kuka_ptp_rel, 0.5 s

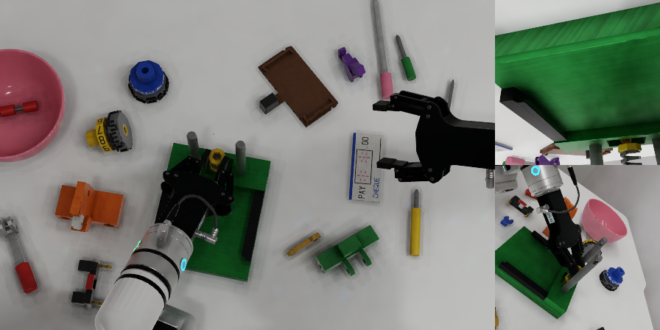R joints 69 79 -65 63 -90 -80 -22, 393 -173 175, 35 77 -53, 80 4 60, 62. L joints -40 -109 -1 -72 45 50 -123, 413 24 65, 78 -39 -49, 46 89 2, 19. Camera 102 9 1035, 30 -3 -95, -9 -100 0

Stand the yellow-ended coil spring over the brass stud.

L: PTP_REL {A1 0.06, A2 -0.32, A3 0.02, A4 0.19, A5 -0.01, A6 0.10, A7 0.11}
L: GRIP(0.0)
